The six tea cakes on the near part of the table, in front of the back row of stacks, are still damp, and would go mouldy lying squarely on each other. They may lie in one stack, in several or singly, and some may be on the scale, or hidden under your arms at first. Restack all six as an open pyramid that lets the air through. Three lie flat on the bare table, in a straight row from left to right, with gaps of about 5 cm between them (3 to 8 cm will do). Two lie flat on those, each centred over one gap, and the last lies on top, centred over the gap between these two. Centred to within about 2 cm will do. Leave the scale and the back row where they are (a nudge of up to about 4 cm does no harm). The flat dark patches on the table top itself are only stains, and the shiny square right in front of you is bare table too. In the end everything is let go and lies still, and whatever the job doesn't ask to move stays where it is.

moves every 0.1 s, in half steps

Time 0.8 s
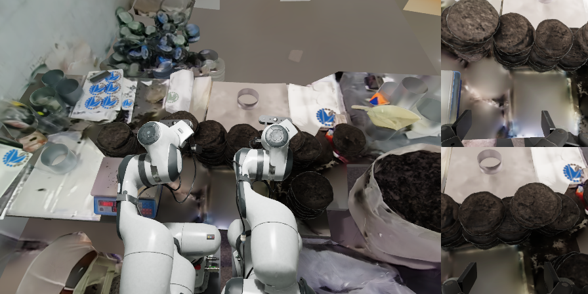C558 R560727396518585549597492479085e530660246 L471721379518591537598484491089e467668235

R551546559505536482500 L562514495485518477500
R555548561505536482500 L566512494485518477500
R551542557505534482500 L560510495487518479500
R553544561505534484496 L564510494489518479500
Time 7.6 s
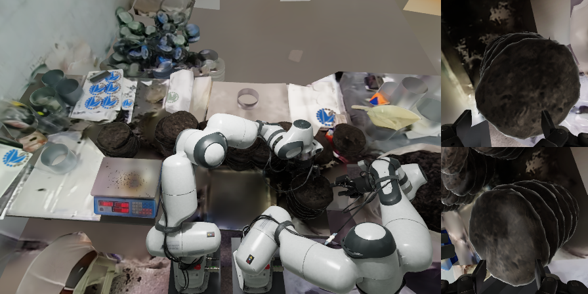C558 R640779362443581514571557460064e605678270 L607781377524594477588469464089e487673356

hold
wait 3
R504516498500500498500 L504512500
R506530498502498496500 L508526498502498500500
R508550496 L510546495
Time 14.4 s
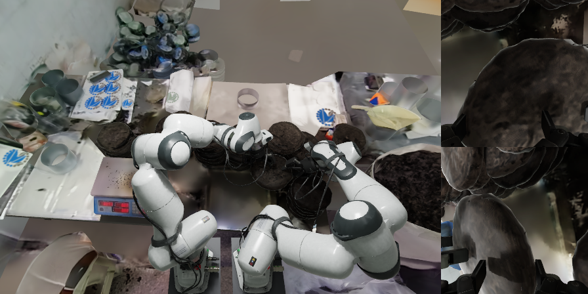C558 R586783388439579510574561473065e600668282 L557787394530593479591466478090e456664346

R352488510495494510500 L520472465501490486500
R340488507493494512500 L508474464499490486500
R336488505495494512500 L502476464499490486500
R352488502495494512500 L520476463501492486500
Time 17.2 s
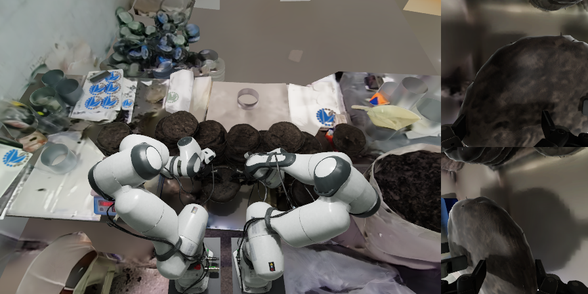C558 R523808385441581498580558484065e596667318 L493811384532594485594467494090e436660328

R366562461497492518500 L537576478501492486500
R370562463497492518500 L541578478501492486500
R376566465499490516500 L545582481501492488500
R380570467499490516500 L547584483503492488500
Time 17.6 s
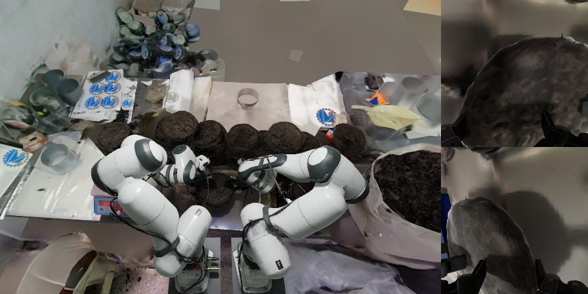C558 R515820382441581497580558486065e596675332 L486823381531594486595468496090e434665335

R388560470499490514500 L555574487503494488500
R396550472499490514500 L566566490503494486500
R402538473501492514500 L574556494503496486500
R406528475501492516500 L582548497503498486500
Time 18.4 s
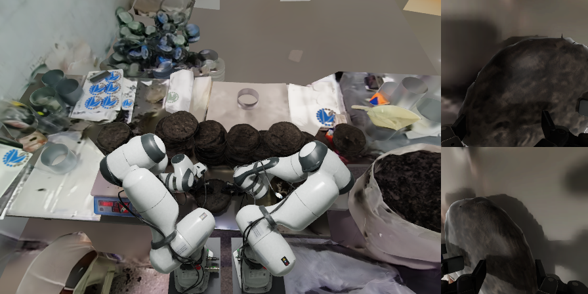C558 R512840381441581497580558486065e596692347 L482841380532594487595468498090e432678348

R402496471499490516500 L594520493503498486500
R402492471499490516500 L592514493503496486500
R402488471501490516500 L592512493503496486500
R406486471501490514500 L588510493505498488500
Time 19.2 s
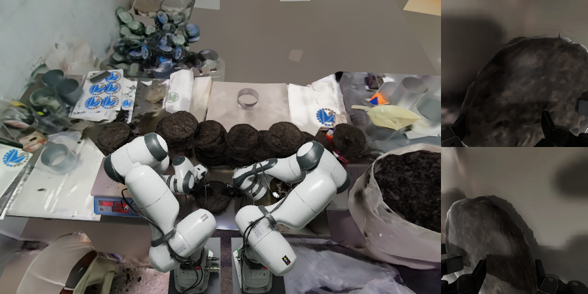C558 R512845381441581496580558486065e596697350 L482846380532594486595468498090e433683352

R416480471501490514500 L578502492503498490500
R416480473501490512500 L576504492503496490500
R418484472501490512500 L576506492503496490500
R418484472501490512500 L576506492503496490500
R418484472501490512500 L576506492503496490500
R418484472501490512500 L576506492503496490500
R418484472501490512500 L576506492503496490500
R418484472501490512500 L576504492503496490500
R418484472501490512500 L576504492503496490500
R418484472501490512500 L576504492503496490500
R418484472501490512500 L576504492503496490500
R441488475501490510500 L556506497504496492500
R461490478500492508500 L536506500502496494500
R491494482500492504500 L508508506502498498500
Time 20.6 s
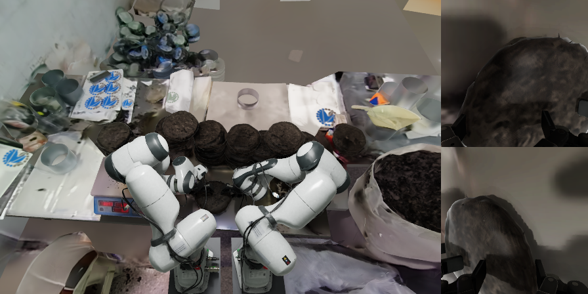C558 R512846381441581496580558486065e596697350 L482847380531594487595468498089e433683352

R519498487498492500500 L483508511500498500500
R527488486498494498500 L473498512
R537478490 L464484506498498504500
R539438490 L470444502e493446454
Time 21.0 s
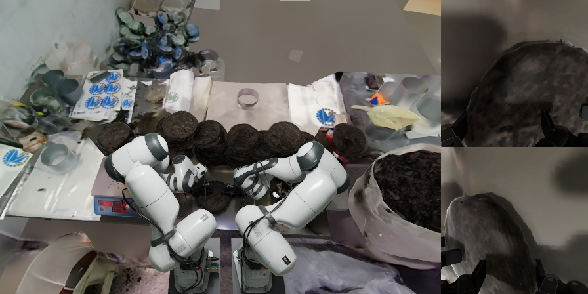C558 R512846381440580493580558487065e596697350 L481847382531594486595468497089e433684353

R541398490500498496500 L478404497
R551358485496496494500 L500362492494498502500
R561332477492498492500 L515334483490498503500
R558370465491500488500 L508366469490498505500
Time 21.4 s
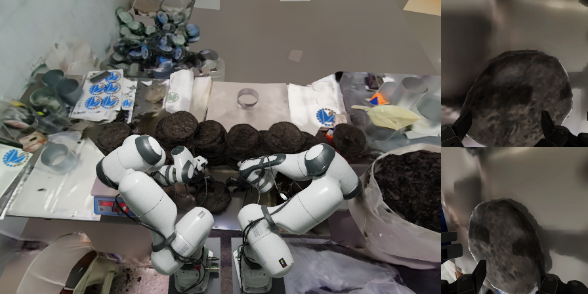C558 R517829384438578492579561487065e598684338 L484832387533593484594466497089e431675343

R572378454487502485500 L520372459488498505500
R577384450483502485500 L536378454486498505500
R586376455479504487500 L560370457482500501500e578404422
R602374458477504485500 L568368462480500503500e588408425
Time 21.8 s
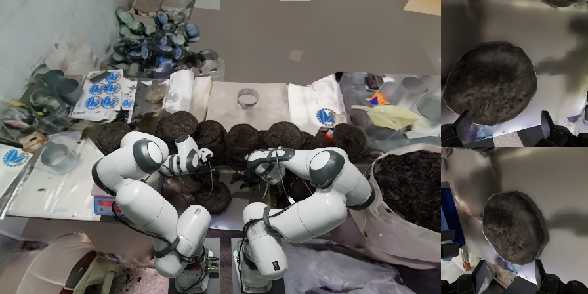C558 R526811382439578487579559483065e594668323 L494813385536590476593463499089e435663334

R612386458477506483500 L566378462480502505494
R616398460477506481500e383394418 L562390469482502507494
R612412464477506481505e381412445 L561404475482500507493
R608422466479504481505 L561414481482498507500
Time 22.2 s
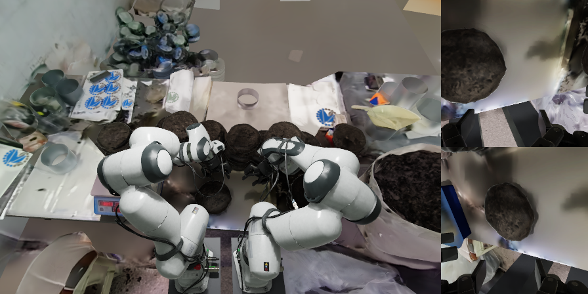C558 R541794380440578481580555474067e585656310 L507796382535587467592462498083e444656328

R604434468481500481506 L559426485482496505500
R601442470483500483500 L561434487484494505500
R597452473485500485500 L561444489486494503500e552480491
R595456475487502487500 L566452490486494505500e550482497
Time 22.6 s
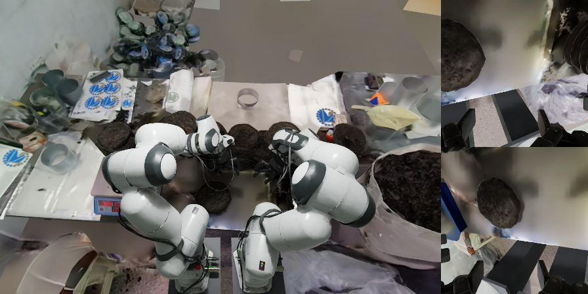C558 R554785378443578475582549470071e576651307 L519785382536584460592460499082e448654327

R597462475487502487500 L570458490486494505500
R599466473487500487500 L576462492488494507500
R607474472487500487505 L582466493488496505495
R611480470489500485505 L584472493490496503495
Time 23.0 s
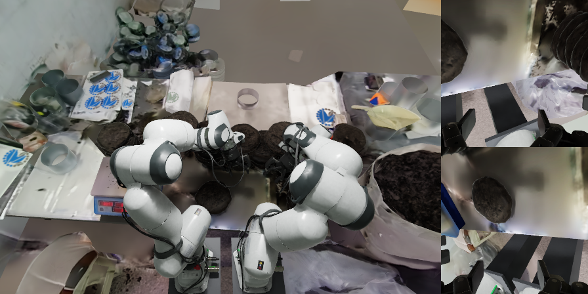C558 R566779377444578473582547466073e575650306 L531779381535583456592460499079e452654330

R614488470491500484506e494498504 L588480493490494499493
R611494472491500484500 L592486493490494497500
R611500472495498484500 L594494493492494494500e524514537
R607504474497498486500 L598498493494492492500e524518539
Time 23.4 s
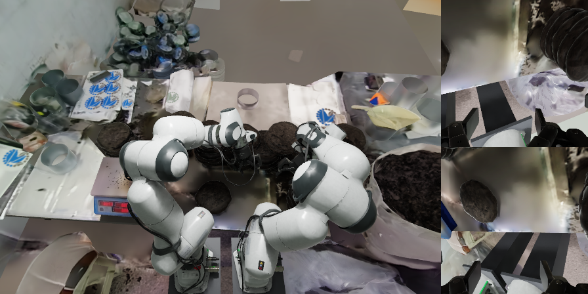C558 R581777374447580472583542463076e576651305 L544777380534582454592460497075e456655334

R603504476501498486500 L602500494497492490500
R601506478503498488500e510504495 L602502498501492490500
R601508478505498488505 L604504498503492490500
R603508478505498488505 L604504500505492490495
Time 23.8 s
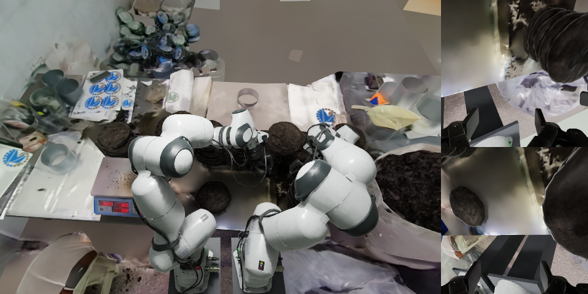C558 R595777372450583475584540463079e578651304 L558776379537582455590456494075e460657339

R605508480507500486506 L602504498505492490494
R603510482509500485500 L602504498507492490494
R605512484511500485500 L600506500507492490500
R605512482513500485500 L600506500509494489500
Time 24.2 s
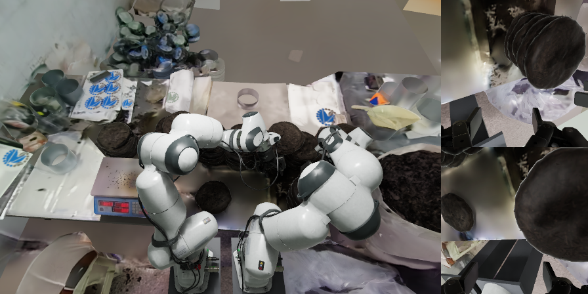C558 R608777370455587480586537464082e580652303 L573776378541582459587452491069e464660343

R607512480515502485500 L598506501509494489500e543514524
R607512480515502485500 L598506503511494489500e545514522
R609514480515502485505 L598506503513494487500
R609514480517502485505e517508485 L598506503513494487500
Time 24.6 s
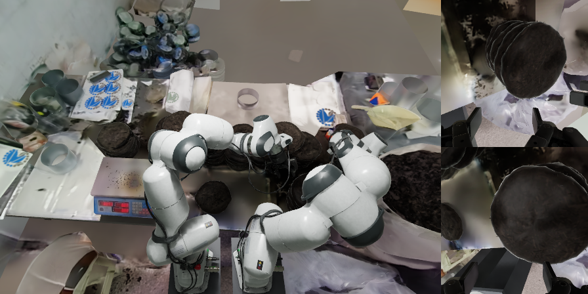C558 R621777369459590487587535465082e581653300 L586776378544582464584448486069e470661346

R603524482517502485507e523512487 L594516501513494487494
R595532483515502485500 L584526503511494489494
R570530490511500489500 L562528505510494491495
R550538495508498492500 L542538508506494494500
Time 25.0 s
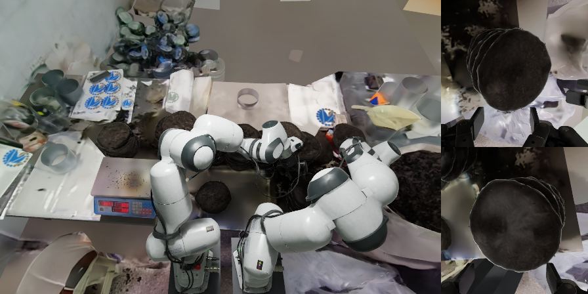C558 R634780366463593496588534466089e584654298 L599777376549582470581445481063e477664349

R536544496504498492500 L527542511504492496500
R530546496502498492500 L517544513504492498500
R526544495502498492500 L515540511502492498500
R524538495502498492500 L515534509502494498500
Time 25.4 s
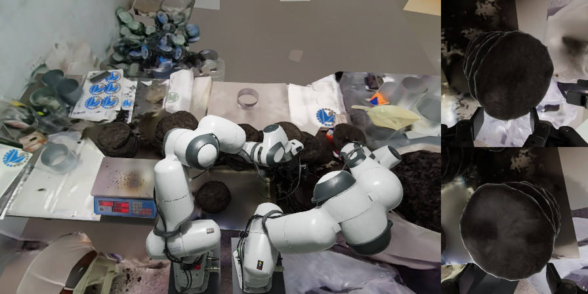C558 R637785367464593499588534467089e589657297 L602783376550582471580444480063e479668352

R522532493500498492500 L511528509502494498500
R518530493498498492500 L509524510502494498500
R514528493498498492500 L505524512502492498500
R514528493498498492500 L503524510502494500500
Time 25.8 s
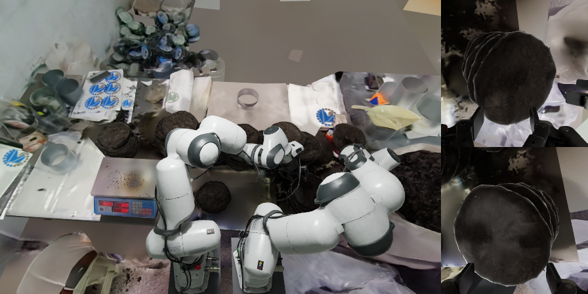C558 R638788367464593500588534468089e591659297 L603786376551581471580443481063e480670354

R512526493498498494500 L503522510502494500500
R512522491496500494500 L503518510502494500500
R512518491496500494500 L505512510502494498500
R514514493496500492500 L505508510502494498500
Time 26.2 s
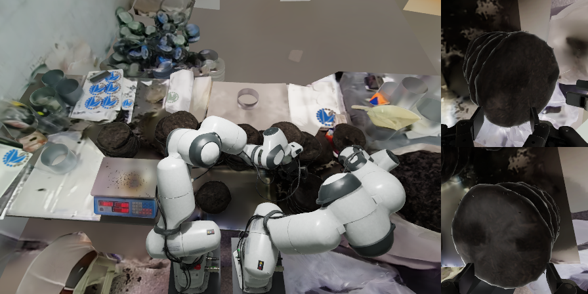C558 R638790366463593500588534468089e592659296 L603788376550581471580443481063e481671355

R516510495498500492500 L503506510502494498500
R516508495498500492500 L503506510502494500500
R516508493498500492500 L503504510504494500500
R512508493496500494500 L500504506
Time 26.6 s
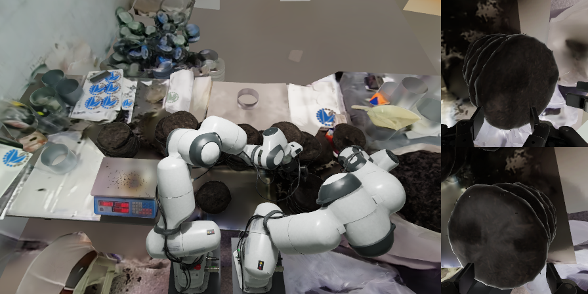C558 R639791366466594499589532469089e592659297 L604788377551581472580443481063e481671355

R506506496 L500504502
R500506498 L498504498
L496504496
L496502496
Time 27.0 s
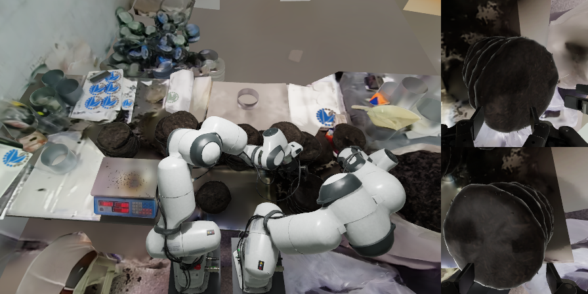C558 R640791366467594498590531468089e592660297 L604789378552581473580443482063e481671355

L496502496
L496500498
L496500498
hold
hold
L496498500
L496498502
L496498502
L496498502
L496498502
L496498502
L496498502
L496498502
L498498500
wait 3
R504512500500502498500 L502512502
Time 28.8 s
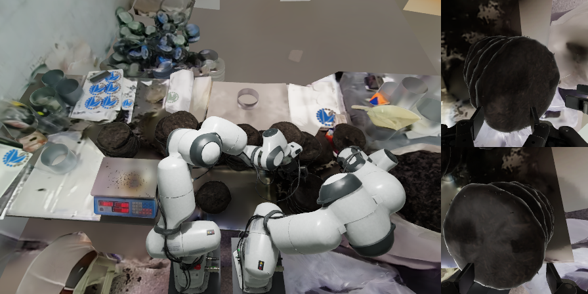C558 R639792366467594498590531468089e593660297 L604789378552581473580443482063e481671355

R506528500500502496500 L508524506502502498500
R504548500 L510546505
R500562502 L514564505
R500572508 L518578499
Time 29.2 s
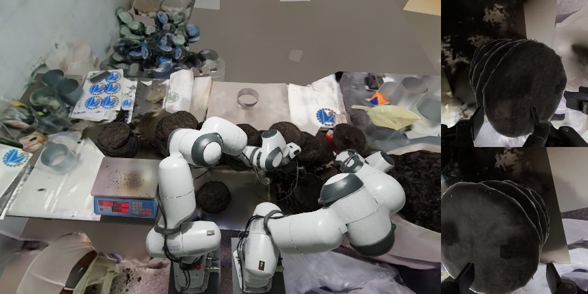C558 R640797365469595497590528467089e595661297 L602793379550583475581445481063e482672356

R503576510 L522586495
R503568512 L526580495498502494500
R505560512 L526572497498502494500
R501536512 L530550498498502494500
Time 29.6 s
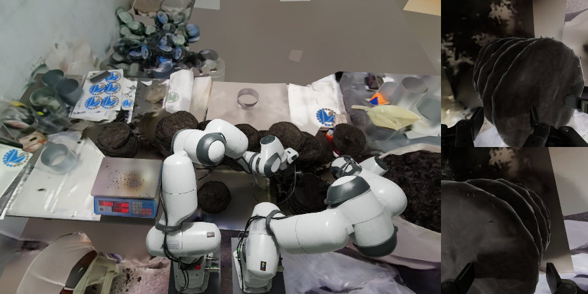C558 R639807365469595497590529467090e600666297 L602803378550583475582445482063e485677359

R495516510 L534532500496502496500
R489504511 L536520502
R481500511 L538514502
R477500513e488490509 L538514498
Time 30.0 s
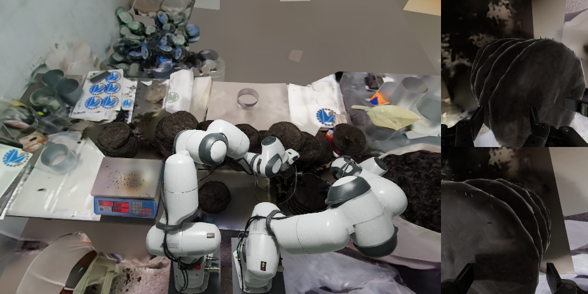C558 R639807365469595497590529467090e600667298 L604804378551583475581444482063e486679360

R471498514e486488509 L536516496
R463498514502502502500 L538516494496500496500
R459498512502504504500 L540516494494498496500
R455500513502504508500 L540516494494498494500
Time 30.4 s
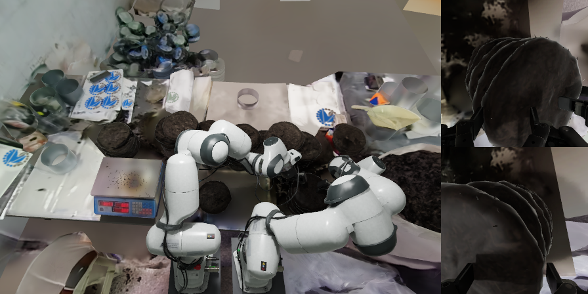C558 R639807366469595497591528468089e600666298 L606804377551582475581444481063e488679360

R500500500500500500500 L500500500500500500500
L500500500
R512500497
R512500497
R512500497
R508498500 L502502498498500500500
R504496502500502504500 L504502498496500498500
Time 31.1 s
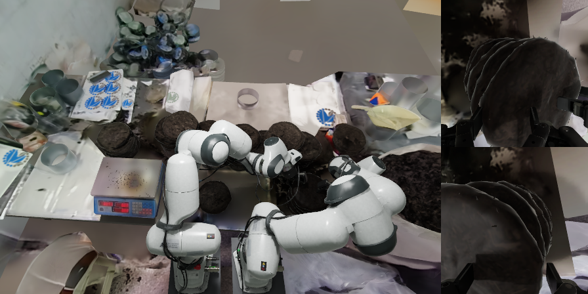C558 R639807366470595497591528468089e600666298 L607804377551582475581444481063e488679360

R500494504 L506502498494502496500
R496492508502502508500 L510500495492502496500
R493492510503502510500 L512500493490502495500
R489492513503502510500 L516498491490504495500
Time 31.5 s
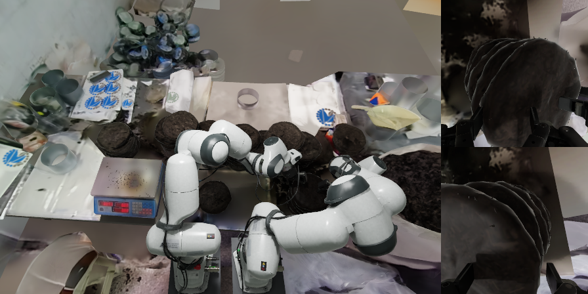C558 R639807366470595497590528468089e600666298 L606803377551582475581444481063e488679360

R483494515505502512500 L519498489488504493500
R477494517505502514500 L523498489488502493500
R471496520505502516500 L529498488487502491500
R469494522505502516500 L533500488489502491500
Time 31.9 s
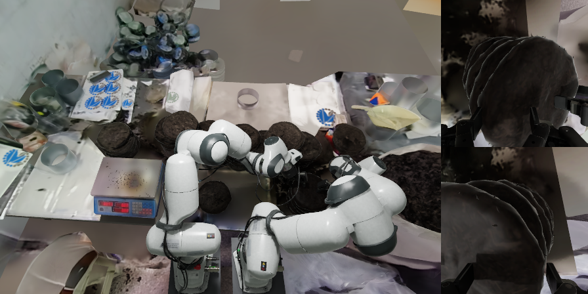C558 R638807366468595497590530468089e600667298 L607803377551582474580444481063e487679360

R465494524505502516500 L539498488487502489500
R463494524505502516500 L545496485487502487500
R451494527505502518500 L561492479487502485500
R440494529505502520500 L575488476487500483500
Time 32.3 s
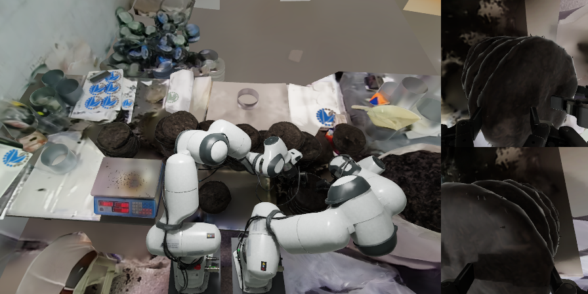C558 R636808367466594497589531468090e601667298 L607802377552582474580443482063e487680361

R428494532505502522500 L583484471487500481500
R418492533505502524500 L590480469487500479500
R419474528505500524500 L582464467487498481500
R419458525505500522500 L576448466487498483500
R419438523505500520500 L576426466489498483500
R417420521505500520500e446452501 L572408464489498485500
R413416517503498520500e442448505 L570404462489498487500
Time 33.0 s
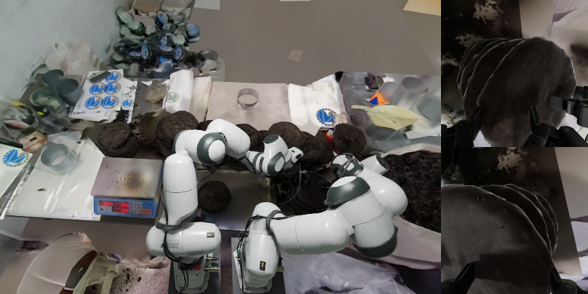C558 R638803368466594500588532466090e599665297 L608798377554580474579441482064e485679360

R409422515501496520500 L566408458489498489500
R405442513499494520500 L562426459489498491500
R403462513501494520500 L560444459489500491500
R403478513501496522500 L560456459489500489500
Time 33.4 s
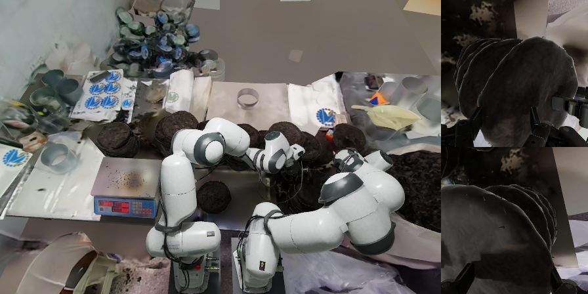C558 R638796368467594499589531466090e594661298 L609792377554580474579442482064e484675358

R405484513503496522500 L562462459489500489500
R407484515503496522500 L564462460489500489500
R409482517503496522500 L566460462489500487500
R409482519503496522500 L566460464489498487500
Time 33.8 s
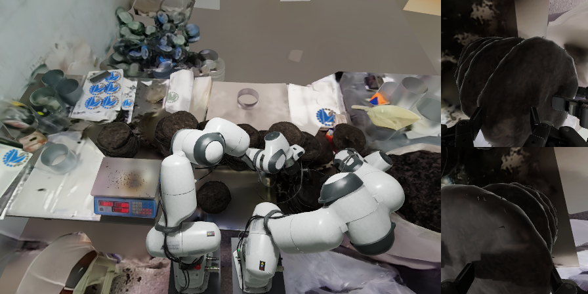C558 R637797367466594499589531466090e594661298 L608793377553581474579442482064e483675358

R409482519503496522500 L566460464489498487500
R395482520503492520500 L546458463489494487500
R379482521503486518500 L524456465491488486500
R357482522503480518500 L498456466491480488500
R341484523503476516500 L478456469495476488500
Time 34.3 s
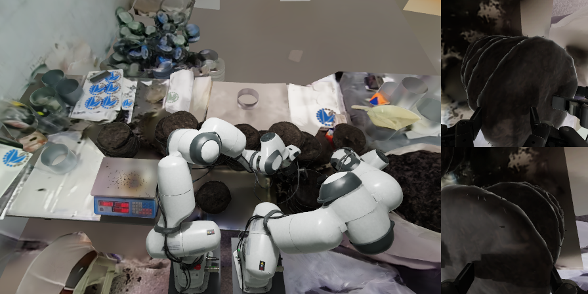C558 R633796369466594497590532471090e593660298 L603793376555580476580441488064e480673357

R357484518503482516500 L496458470495482488500
R355486514501480516500 L492458472497482488500
R354490510501478514500 L491460474497480488500
R346492511499476514500 L483460479497476488500
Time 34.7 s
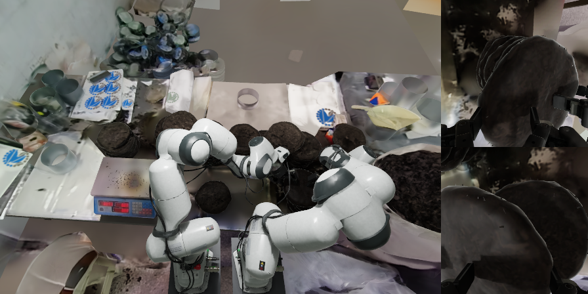C558 R624796371466594495592532479090e589658300 L593793376557580480581441494064e473670355

R338492511499474514500 L473460481499474488500
R334494507497472514500 L467458484499474490500
R332494505497472514500e428464536 L465454486499474490500
R332494503495470514500e426464540 L467452488499474490500
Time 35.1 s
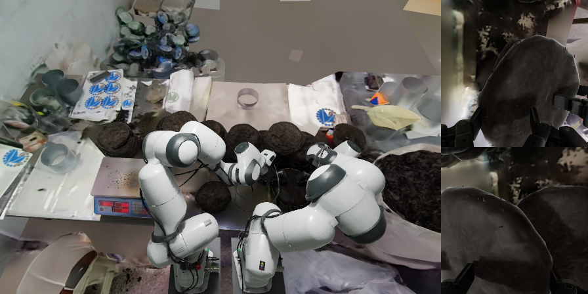C558 R608797374467594491594533492090e584655303 L577793374559580488581442506064e462666350

R334494501495470512500 L467452492501472488500
R336494499493470510500 L470450496501472488500
R337496495493470510500 L470450500501472486500
R339504491493472510500 L474454503501474486500
